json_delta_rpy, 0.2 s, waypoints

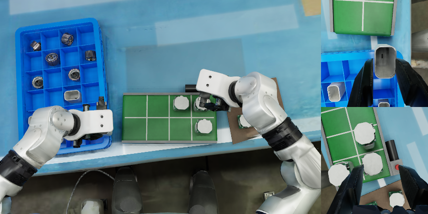R 334 -101 116, 11 47 -88, 97 -24 0, 49. L 246 166 116, 3 -35 -94, -100 -9 0, 27. Camera 159 -10 859, 19 4 -98, 2 -100 -3

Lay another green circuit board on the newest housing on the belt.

{"right": {"position": {"x": 13.3, "y": -64.0, "z": -3.9}, "rotation": {"roll": 0.8, "pitch": 0.0, "yaw": -17.8}, "grip": 0.58}, "left": {"position": {"x": 5.3, "y": -74.5, "z": -1.9}, "rotation": {"roll": 0.9, "pitch": 0.3, "yaw": -1.0}, "grip": 0.19}}
